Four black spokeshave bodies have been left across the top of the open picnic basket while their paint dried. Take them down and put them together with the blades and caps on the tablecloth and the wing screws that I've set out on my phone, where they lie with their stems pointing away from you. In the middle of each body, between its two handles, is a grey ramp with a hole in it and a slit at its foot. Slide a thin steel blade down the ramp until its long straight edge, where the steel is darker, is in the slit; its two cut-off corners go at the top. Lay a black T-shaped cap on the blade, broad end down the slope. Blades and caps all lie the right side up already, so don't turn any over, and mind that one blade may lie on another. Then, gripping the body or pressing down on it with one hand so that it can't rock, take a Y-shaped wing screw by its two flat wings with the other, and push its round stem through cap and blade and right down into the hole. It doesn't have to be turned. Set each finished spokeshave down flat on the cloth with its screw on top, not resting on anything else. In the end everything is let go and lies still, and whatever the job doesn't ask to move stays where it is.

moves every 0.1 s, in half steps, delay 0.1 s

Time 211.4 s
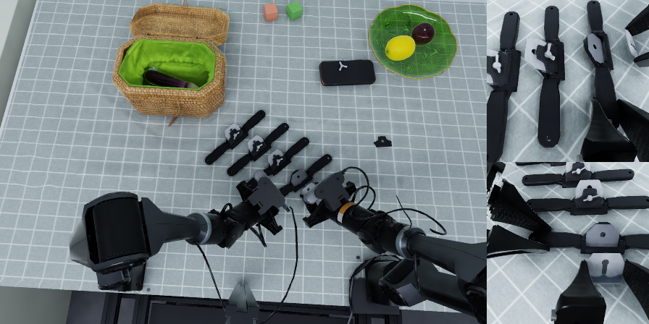C573 R540709297460575553579498562044 L519713294555573540560498420024

L498504499
L496504499
L496504499
L496504499
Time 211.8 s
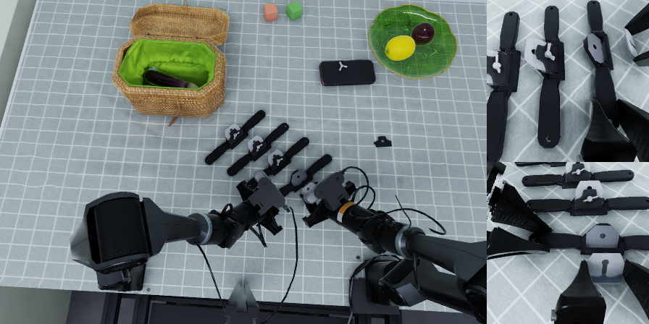C573 R540709298460575553579498561044 L519713294555573540560498420024

L498504499
L498504499
L496504499
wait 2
L498502499
R488492519499502502500
R477484536500502504500
R480484535
R479484537
R483486534500502500500
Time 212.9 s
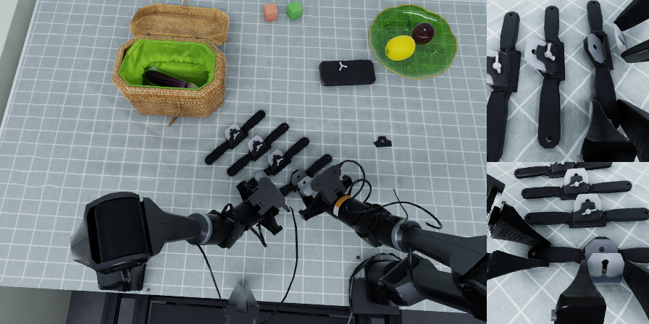C573 R538707302459573554579499561044 L519713294555573540560498420024

R482484536
R488488525
R491494522
R492498521
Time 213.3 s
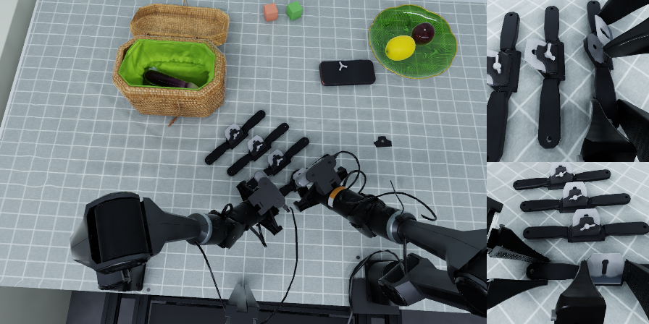C573 R535705306459573555580499560044 L519713294555573540560498420024

R489500522
R489498522
R493498517
R495502513
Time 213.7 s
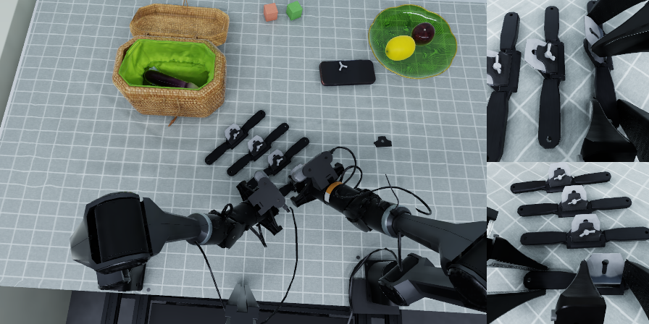C573 R533706309459573555580500560044 L519713294555573540560499420024

R496508509498500499500
R496508511
R493502512
R493494512
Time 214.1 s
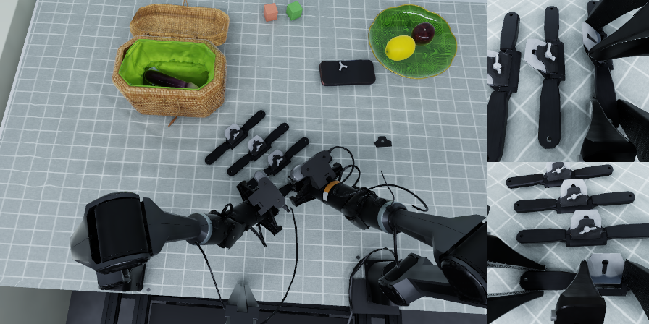C573 R533708309461575553580500560044 L519713294555573540560499420024

R494490510
R494490510
R494490510
R494490510
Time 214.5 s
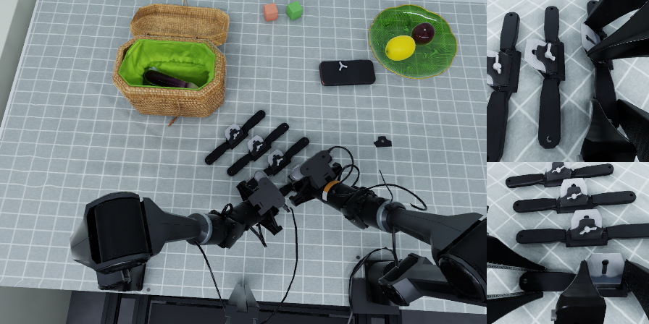C573 R533708309460575553580500560044 L519713294555573540560499420024

R496492509
R498496506
hold
hold
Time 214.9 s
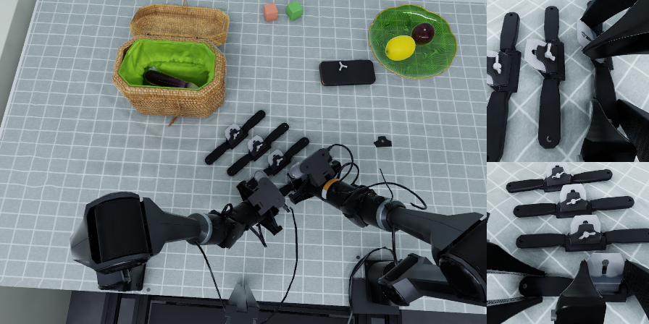C573 R533708311460574554580500560044 L519713294555573540560499420024

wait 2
R501504496
R502506494
R505510491497498501500
R510516487
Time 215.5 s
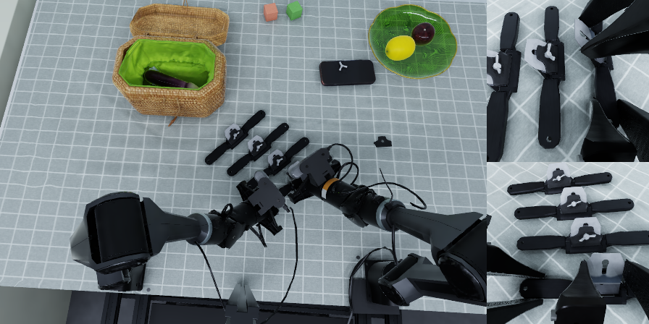C573 R532707311459573555580500560044 L519713294555573540560499420024

R511520483
R512520481
R511518483
R510518485
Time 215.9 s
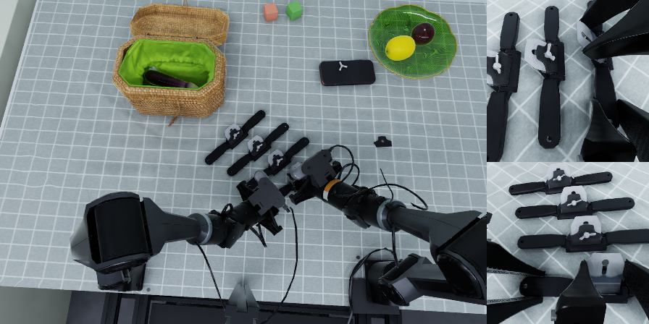C573 R533708310457572555580501560044 L519713294555573540560499420024

R510516487496500494500
R509516488496500494500
R509516488495500496500
R509514488
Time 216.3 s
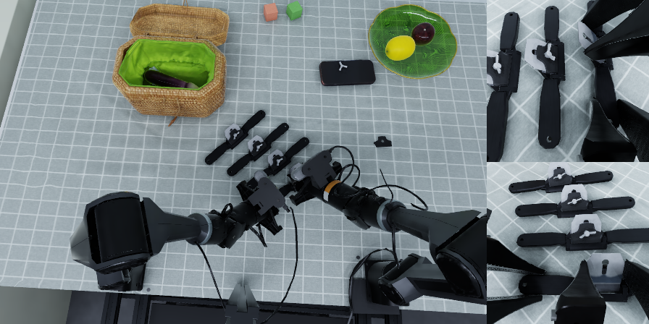C573 R533708310457572555579500561044 L519713294555573540560499420024

R509514488
R505510491
R504506495
hold
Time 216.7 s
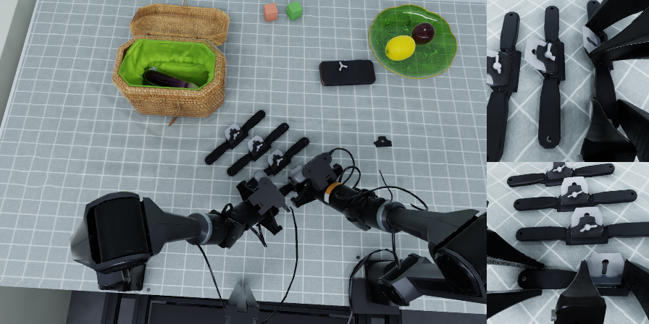C573 R534710309458573554579501561044 L519713294555573540560498420024

hold
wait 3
R500500500501500498514
R500500500501500498509
hold
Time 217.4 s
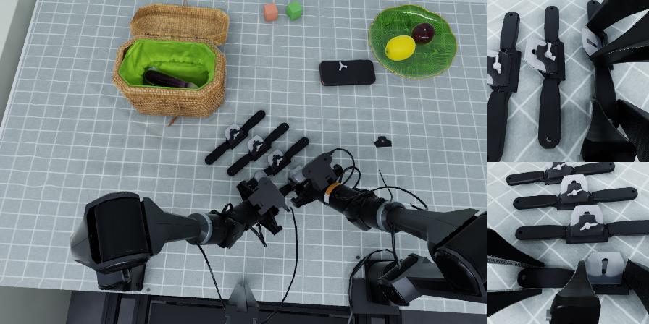C573 R534710309459574553580501561051 L519713294555573540560498420024

hold
hold
hold
R510476487507500505500
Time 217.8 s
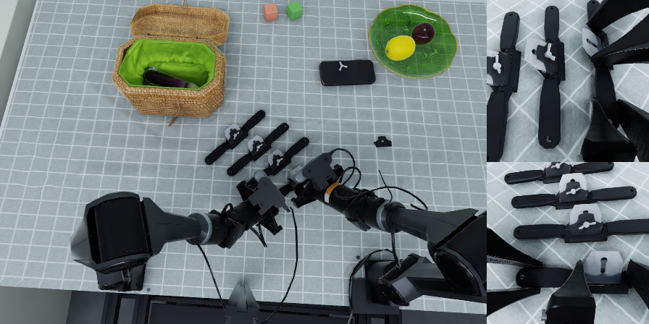C573 R534710309459574553580500560053 L519713294555573540560498420024

R519454473513500510500
R545458490508510501516
R563472514499520491516
R561486526494520487508
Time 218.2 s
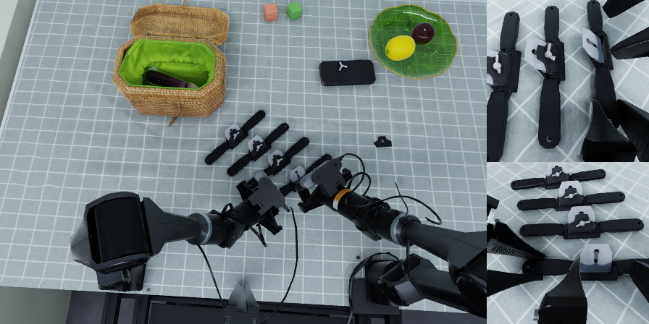C573 R539706306460572557581499558064 L519713294555573540560498420024

R565490532489524485500
R568488539487526484500
R554488532490520487500
R559490531488522487500
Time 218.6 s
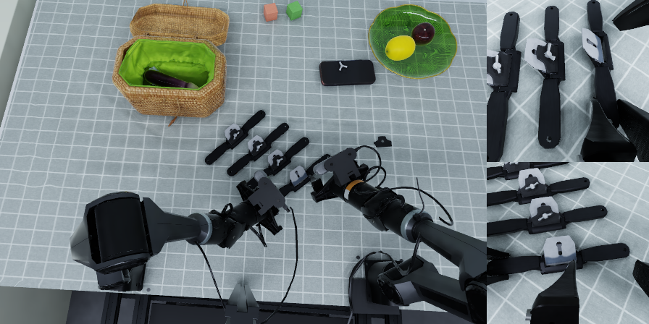C573 R550706310475580555588495547068 L519713294555573540560498420024

R568490535484526487500
R552490531487520490500
R555492530482520491500
R565496532476524491500
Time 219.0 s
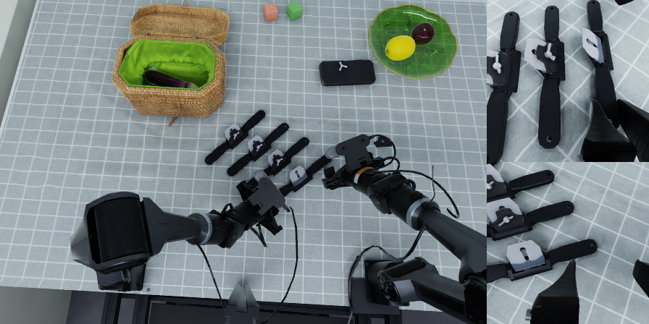C573 R560705314488586550593492535068 L519713294555573540560498420024

R550496526483518493500
R553496525479520494500
R564498529474524494500
R577496534468528494500
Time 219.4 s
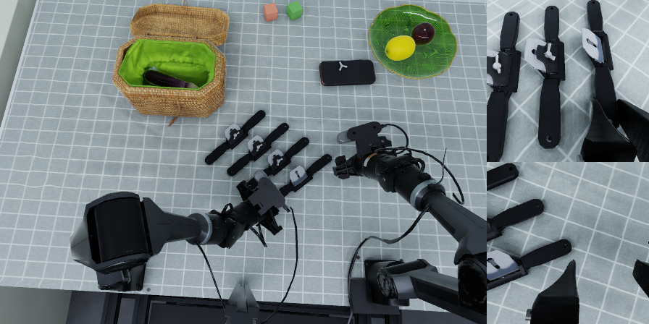C573 R569705318497592540596492526068 L519713294555573540560498420024

R579498533467528498500
R556498522477518500500
R548500519478516502500
R546502520478514502500
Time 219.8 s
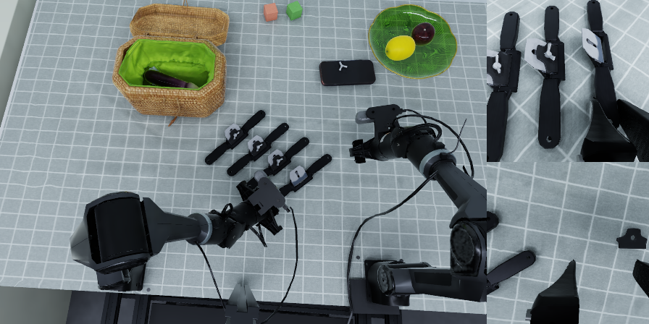C573 R580705323503597524599493513068 L519713294555573540560498420024

R546502520478516502500
R533500515487512501500
R528502511489508502500
R524504511488508504500
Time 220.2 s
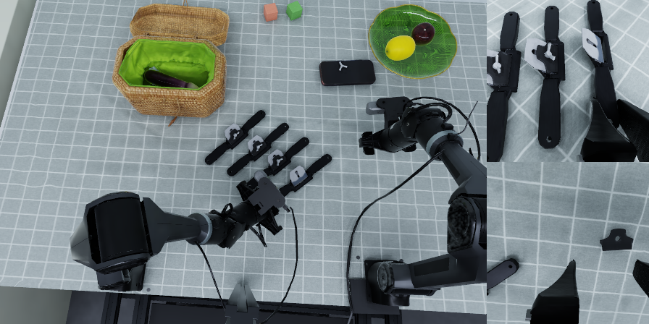C573 R586706325504599513600495507068 L519713294555573540560498420024

R524506511488506504500
R520504510489506502500
R520504510490506503500
R520502510491506501500
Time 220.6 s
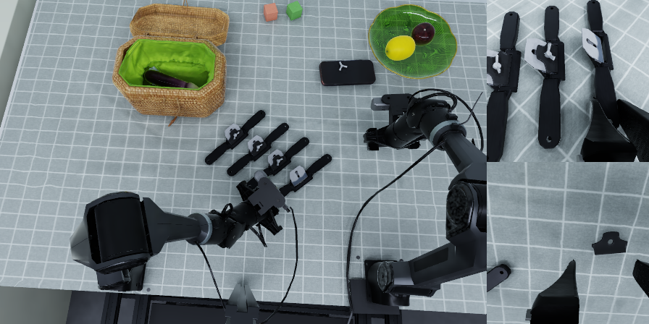C573 R589707327502600506600497504068 L519713294555573540560498420024

R520502510493506502500
R516502508493506502500
R512500507
R507498505
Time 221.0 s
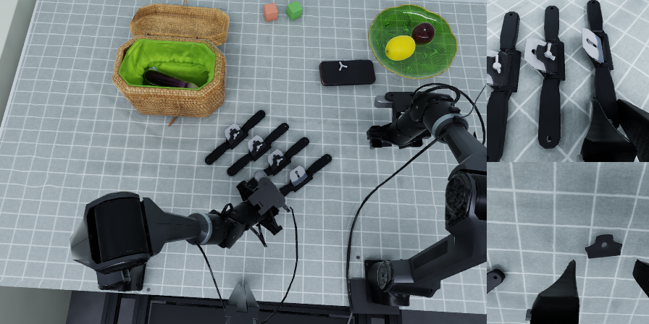C573 R591708328502600501600498502068 L519713294555573540560498420024

R505496504
R504494506
R504494506
R504496506
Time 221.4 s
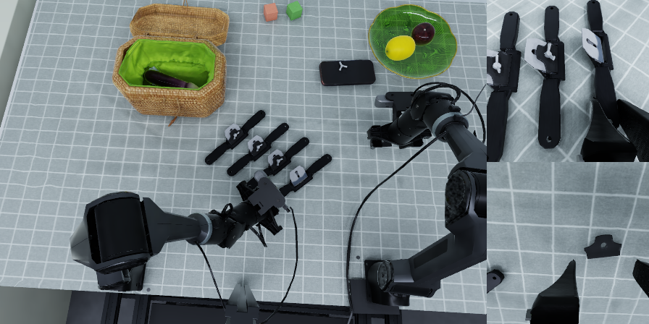C573 R591708328502600500600498501068 L519713294555573540560498420024

R503496503
hold
hold
hold
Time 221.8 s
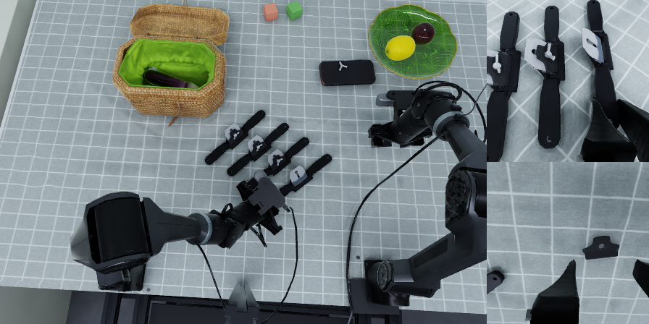C573 R592708328502600500600498501068 L519713294555573540560498420024

hold
R503512503502492505486
R504524506504484512486
R503530508504482512493
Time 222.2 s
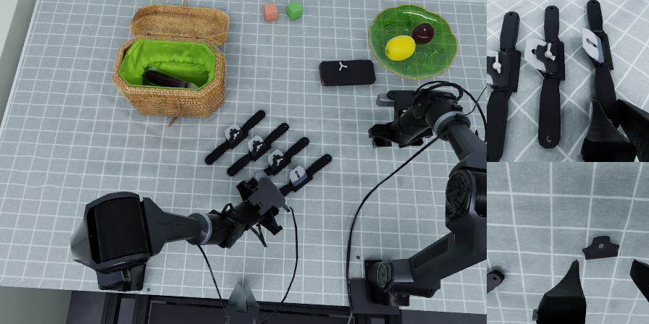C573 R592709328500600500600500502059 L519713294555573540560498420024

R501530509505484510500
R500528506505490504500
R500526504504494501500
R500518500
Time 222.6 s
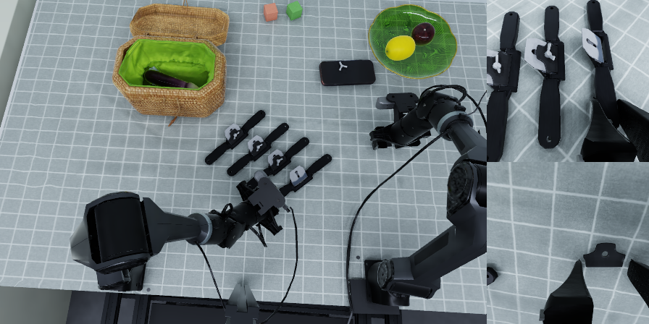C573 R592713329494600501599506509055 L519713294555573540560498420024

R500512500
R501508498
R501508498
R500508500
R500508500
R501508498503498499483
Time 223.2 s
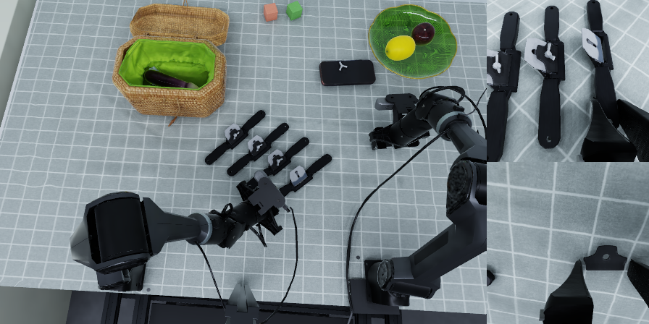C573 R592714329494600501599506510055 L519713294555573540560498420024

R500508500501498498483
R497506497500498500491
R498508495
R498508495
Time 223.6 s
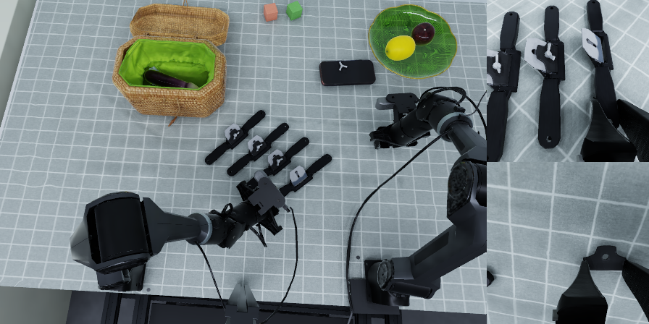C573 R593713330494600503599506510043 L519713294555573540560498420024

R498508495
R498498495497500501506
R495486496
R495472496
R495458496
R496460499
R499466502
R499476504
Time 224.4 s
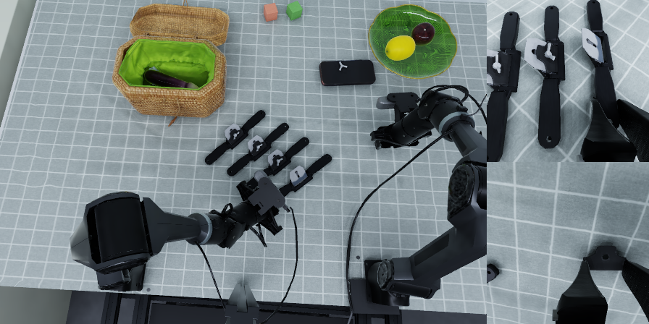C573 R592711329493600501599506511043 L519713294555573540560498420024

R499478504
R499478504
R499478504
R500482504
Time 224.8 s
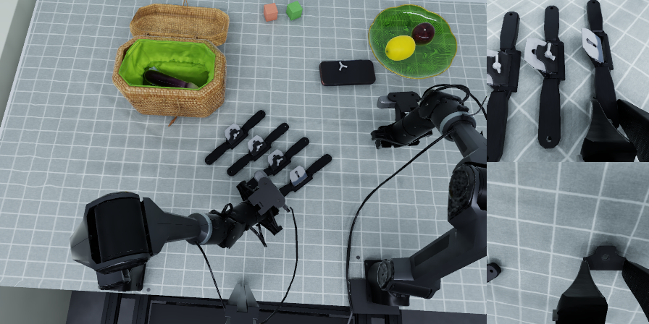C573 R592710329493600502599506510043 L519713294555573540560498420024

R501490503
hold
hold
hold
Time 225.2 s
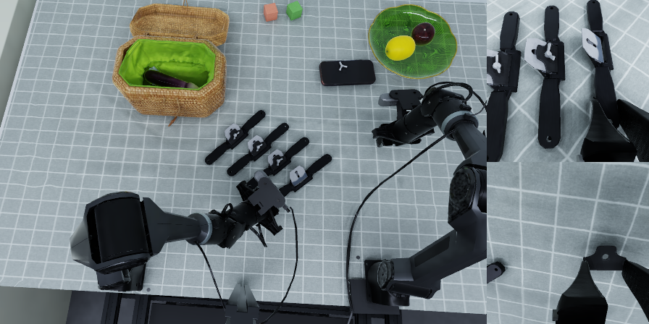C573 R592708329493600502599506510043 L519713294555573540560498420024

R475492488512492492500
R449484478523488485500
R452488479522488487500
R450494480526486489500
R442500478530482490500
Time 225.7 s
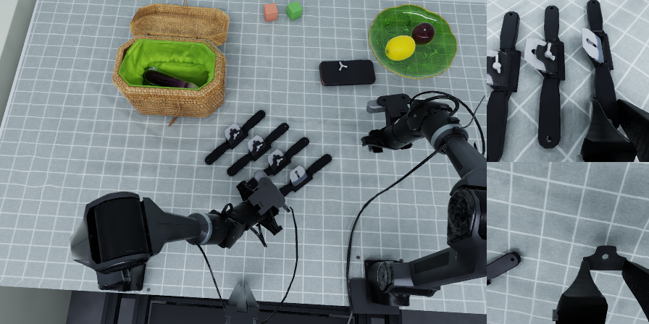C573 R585705326498599511599500516043 L519713294555573540560498420024

R448502480524484492500
R441504479527482496500
R436502477531480497500
R445504481527482497500
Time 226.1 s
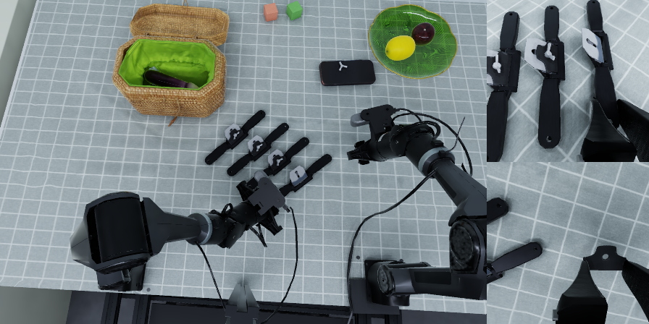C573 R576705321500597524597494525043 L519713294555573540560498420024

R441504481527480502500
R433502478530478505500
R445502481524480505500
R440500479525478508500
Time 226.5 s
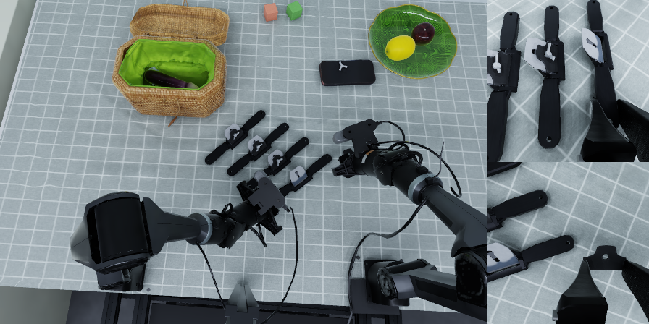C573 R565705317496593538593490534043 L519713294555573540560498420024

R432500476525476512500
R441500479524480511500
R438500478520478514500
R428500474521476519500
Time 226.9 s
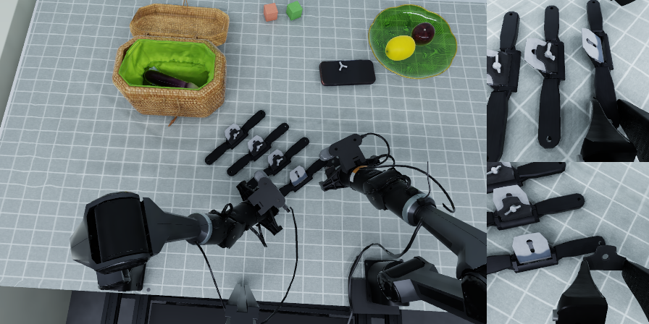C573 R556705312486587547589490544043 L519713294555573540560498420024

R437500475519478516500
R442502478515482517500
R448504480511484517500
R452506481507486516500
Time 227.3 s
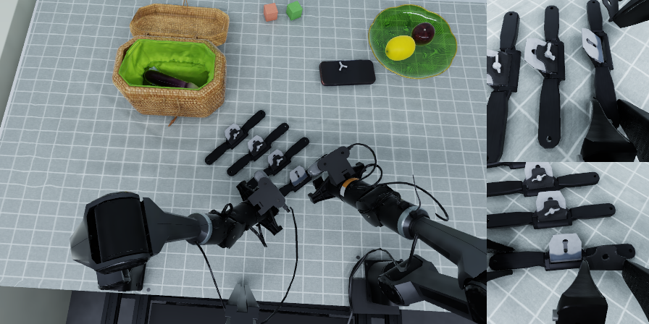C573 R546706308474581552584493553043 L519713294555573540560498420024

R458508481506486513500
R464510482503486510500
R473510485502490507500
R482516491500494506500
